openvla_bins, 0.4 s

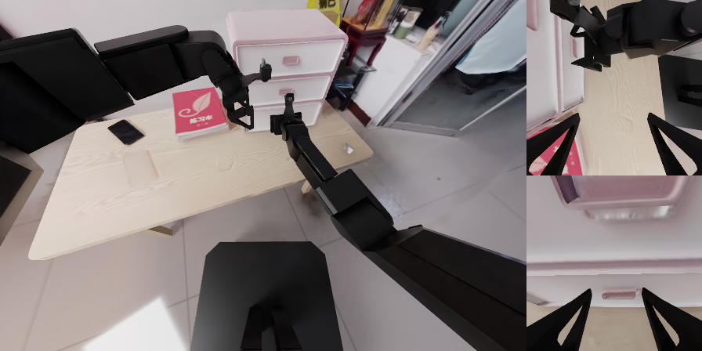R 77 -239 615, -16 -60 78, 99 -14 10, 74. L -46 -187 453, 35 41 84, 17 86 -49, 98. Base. Camera 482, 1 -50 -87

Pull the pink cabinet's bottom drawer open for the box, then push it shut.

129 139 126 125 127 130 191 128 128 128 128 128 128 252 128 128 128
